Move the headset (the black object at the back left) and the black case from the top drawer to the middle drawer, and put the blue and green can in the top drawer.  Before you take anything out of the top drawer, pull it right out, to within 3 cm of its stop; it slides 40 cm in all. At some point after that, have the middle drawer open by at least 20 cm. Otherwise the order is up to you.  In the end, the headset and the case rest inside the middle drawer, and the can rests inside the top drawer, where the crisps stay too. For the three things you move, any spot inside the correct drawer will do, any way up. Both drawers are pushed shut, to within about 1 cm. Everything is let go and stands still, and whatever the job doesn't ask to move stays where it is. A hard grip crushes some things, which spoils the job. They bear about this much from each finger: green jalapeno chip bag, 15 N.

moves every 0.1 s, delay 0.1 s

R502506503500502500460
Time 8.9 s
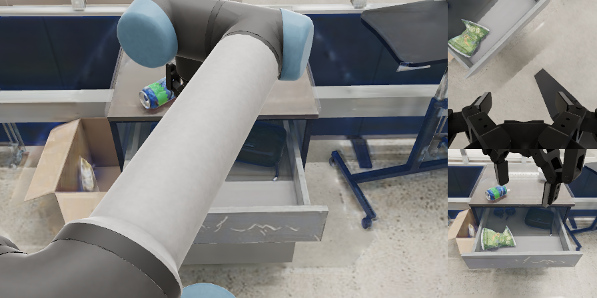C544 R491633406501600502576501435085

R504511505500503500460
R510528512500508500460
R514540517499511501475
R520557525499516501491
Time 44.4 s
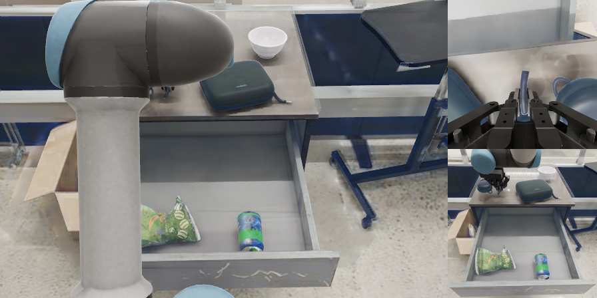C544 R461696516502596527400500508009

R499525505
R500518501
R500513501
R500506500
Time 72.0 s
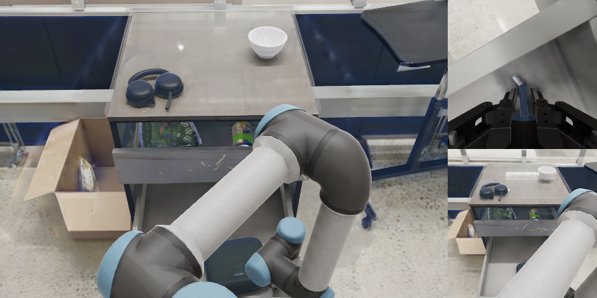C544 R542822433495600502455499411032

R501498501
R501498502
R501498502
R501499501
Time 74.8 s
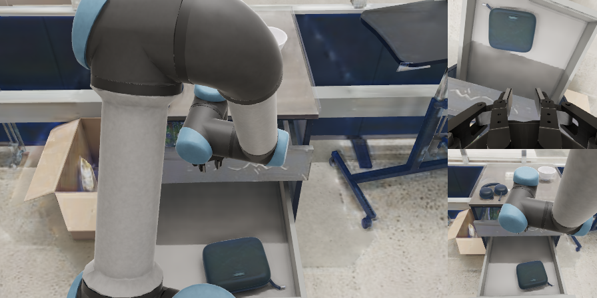C544 R488712463497599517404501473032

R458441532503519502500
R459445538503520501500
R463456552502516501500
R467464559501511500500
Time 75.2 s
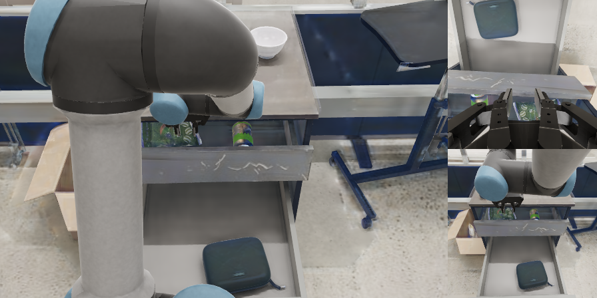C544 R473692476499598520400500497032

R473478568500507500500
R475486571500507500500
R480494566500505500500
R483496557500505500500
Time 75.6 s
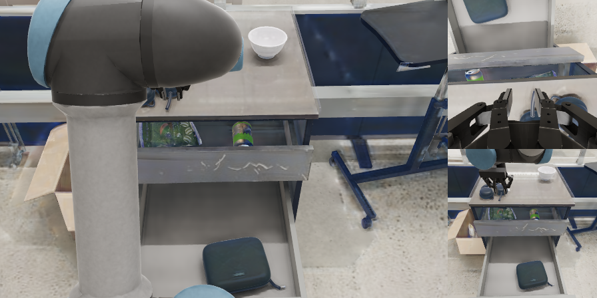C544 R464685502501598521400500505032

R489499538499503500500
R492501526
R497503511
R498503505
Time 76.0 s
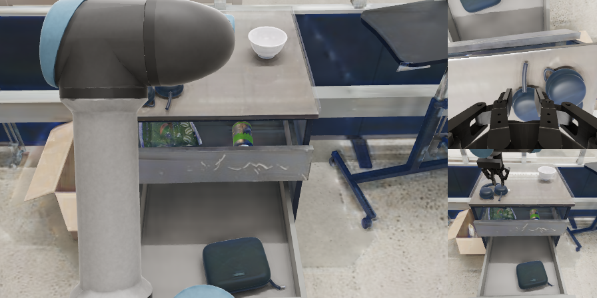C544 R461683513501598521400500508032

R500504500
R499504500
R500504500
R500502500
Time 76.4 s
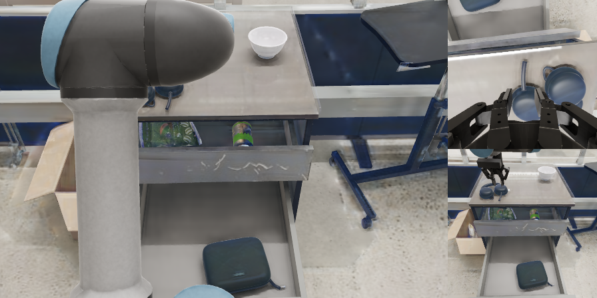C544 R461684513501598520400500508032

hold
hold
R500508502
R501515503500499499500
R501532507500498499500
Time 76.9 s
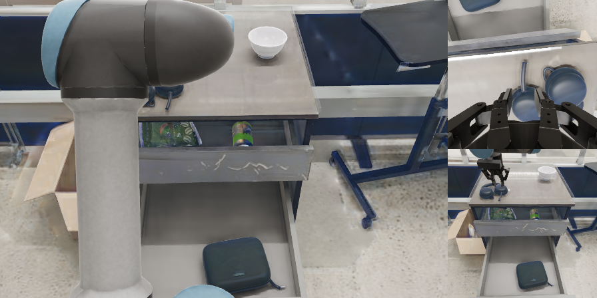C544 R461687513501598520400500508032

R501543510500497500500
R500545510
R501537508
R501524505
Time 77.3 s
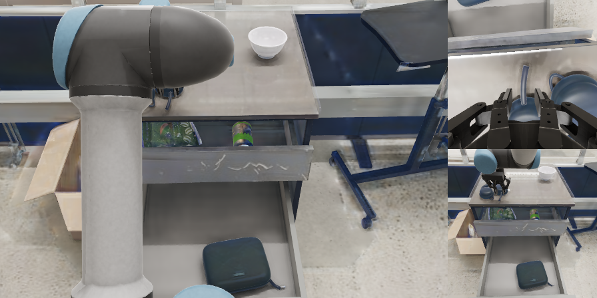C544 R461701516501598520400500505032

R501516503
R500506502
R500502501
hold
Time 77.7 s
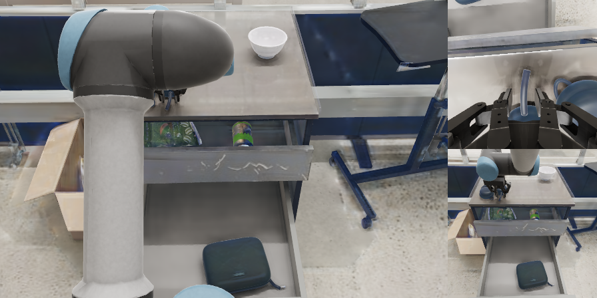C544 R461705517501598520400500505032

hold
R500501500500500500468
R500501500500500500468
R500501500500500500470
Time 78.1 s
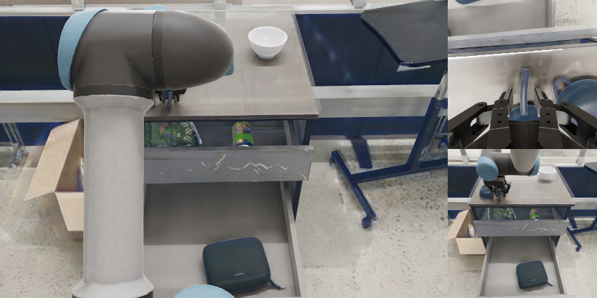C544 R461705517501598520400500505014

R500500500500500500486
R500500500500500500491
R500501500500500500491
R500494500500500500491
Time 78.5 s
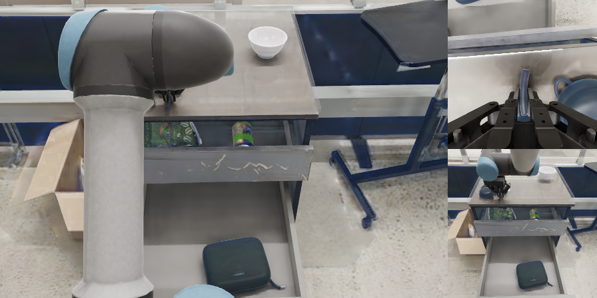C544 R461705517501598520400500505009

R500486500
R500469498
R500456496
R502459480
R503470465
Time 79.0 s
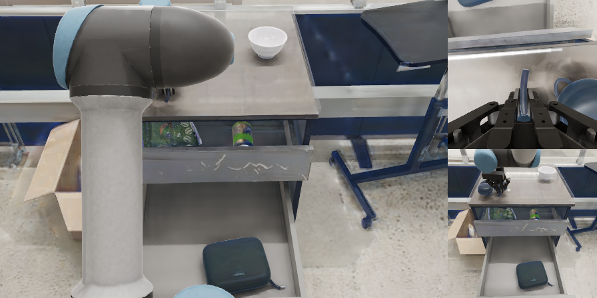C544 R461694515501598519400500505009

R504484442501501500491
R504488430
R505493420501502500491
R506493420
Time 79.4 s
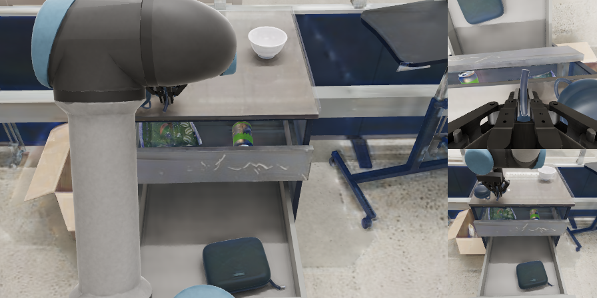C544 R462691491501598520400500506009

R506496419
R506498420501502500491
R506514433
R506529446
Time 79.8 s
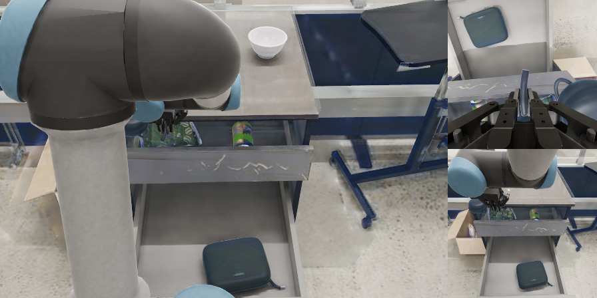C544 R464692462502598520400500508009

R506554469
R505568483
R504580496
R504580498
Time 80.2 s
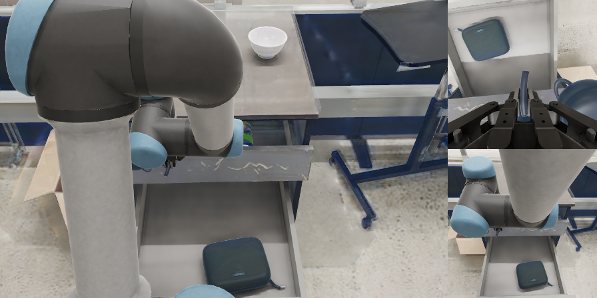C544 R466715453502598521400500508009

R504582499
R504582499
R504582500
R504581501
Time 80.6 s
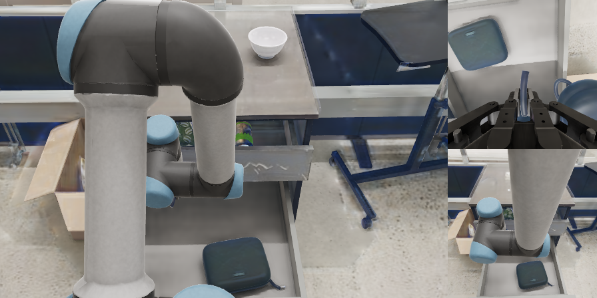C544 R467745453502598520400500508009

R504581501
R504581500
R504581500
R504581500
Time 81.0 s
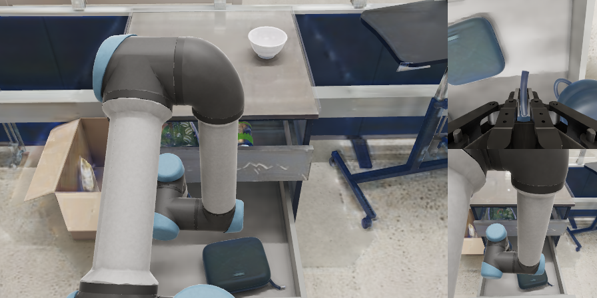C544 R469775453502598520400500508009

R504581501
R503582501
R502575501
R501569501
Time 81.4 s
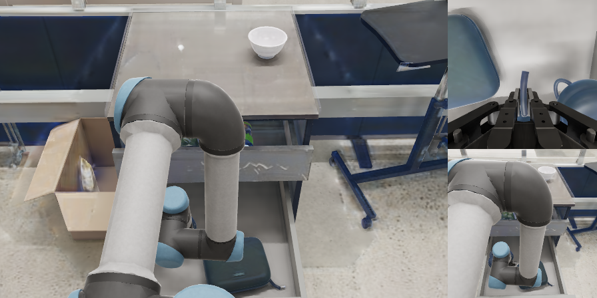C544 R470804453502598520400500508009

R501549501
R500536500
R500520501
R500515501
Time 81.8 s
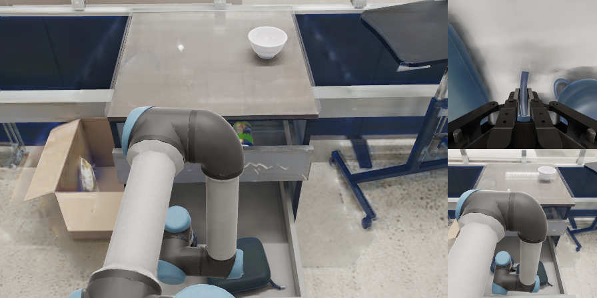C544 R470820453502598520400500508009

R500506501
R500502501
hold
hold
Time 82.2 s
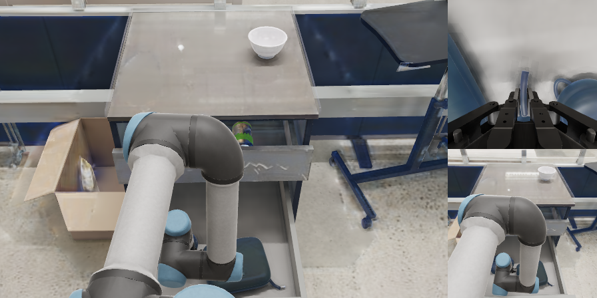C544 R470821453502598520400500508009

R500499501500500500523
R500499501500500500523
R500499501500500500523
R500498501500500500511
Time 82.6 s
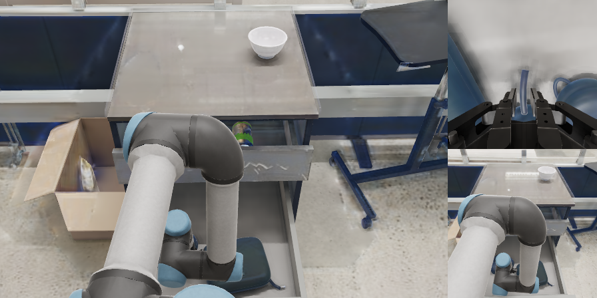C544 R470821453502598520400500508032

hold
hold
hold
hold
